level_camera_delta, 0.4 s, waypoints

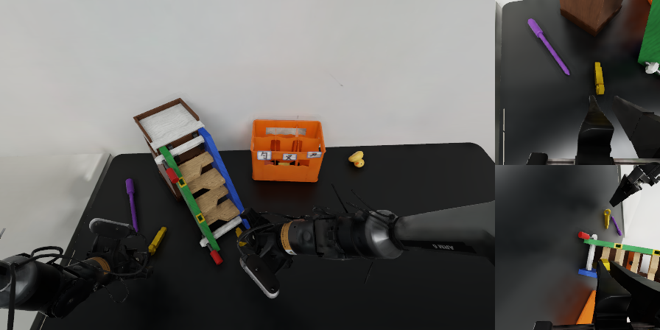R -27 526 243, -64 71 30, -55 -70 46, 10. L -275 582 237, 14 83 55, 96 1 -27, 30. Camera 628, -3 76 65, 100 4 0

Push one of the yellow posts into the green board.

R448464501495491536494 L505494507505501498500
